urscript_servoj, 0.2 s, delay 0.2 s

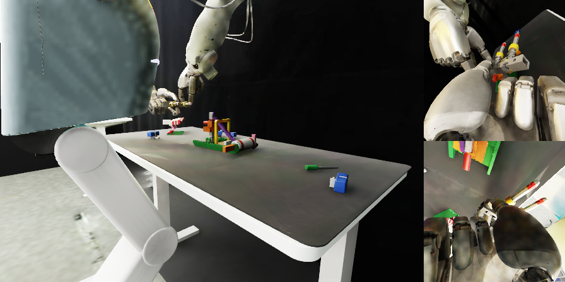R joints 109 -10 -31 87 -106 5 17, 395 108 172, 7 -1 -100, -25 -97 -1, 11, tips -33 -86 197, -30 -102 197, -18 -75 101, 2 -78 93, 20 -85 82. L joints 96 -74 -38 114 22 3 -21, 346 120 174, 10 -99 6, -2 -6 -100, 21, tips -45 85 194, -44 114 195, -21 77 100, 0 79 94, 18 86 83. Camera -139 -683 200, 63 75 -19, 77 -64 0
servoj([1.9093, -0.1684, -0.5466, 1.5239, -1.8557, 0.0853, 0.2899]) # right
rq_move(225) # right
set_thumb([-0.033, -0.086, 0.197]) # right
set_index([-0.030, -0.102, 0.197]) # right
set_middle([-0.018, -0.075, 0.101]) # right
set_ring([0.002, -0.078, 0.093]) # right
set_little([0.020, -0.085, 0.082]) # right
servoj([1.6786, -1.2934, -0.6550, 1.9977, 0.3881, 0.0502, -0.3703]) # left
rq_move(198) # left
set_thumb([-0.045, 0.085, 0.194]) # left
set_index([-0.044, 0.114, 0.195]) # left
set_middle([-0.021, 0.077, 0.100]) # left
set_ring([0.000, 0.079, 0.094]) # left
set_little([0.018, 0.086, 0.083]) # left

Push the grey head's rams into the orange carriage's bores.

servoj([1.9104, -0.1689, -0.5463, 1.5266, -1.8581, 0.0874, 0.2857]) # right
rq_move(187) # right
set_thumb([-0.036, -0.080, 0.200]) # right
set_index([-0.031, -0.106, 0.199]) # right
set_ring([0.002, -0.078, 0.094]) # right
rq_move(255) # left
